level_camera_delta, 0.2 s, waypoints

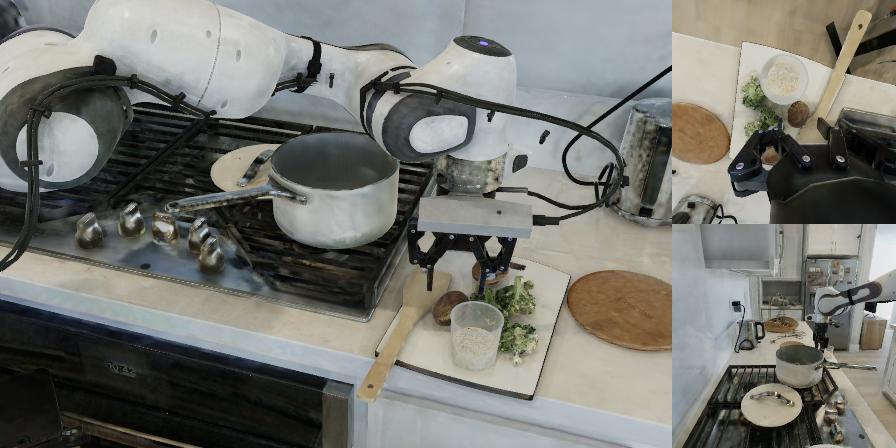R 164 653 892, -1 100 0, -99 -1 13, 63. Camera 724, 0 53 85, 100 0 0

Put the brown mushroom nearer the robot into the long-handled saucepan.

R500523498499499500501
